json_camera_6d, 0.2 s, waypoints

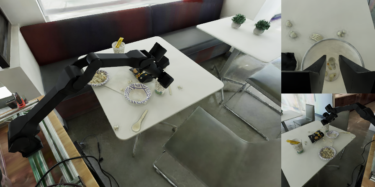R 124 -89 760, 55 21 81, 55 64 -54, 20. Camera 622, 3 -66 -75
{"arm": {"position": [0.124, -0.089, 0.760], "rotation": [0.629, -0.741, -0.234, 0.549, 0.637, -0.540], "gripper": 0.020}}

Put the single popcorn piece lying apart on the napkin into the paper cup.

{"arm": {"position": [0.104, -0.095, 0.738], "rotation": [0.629, -0.739, -0.240, 0.549, 0.642, -0.535], "gripper": 0.027}}
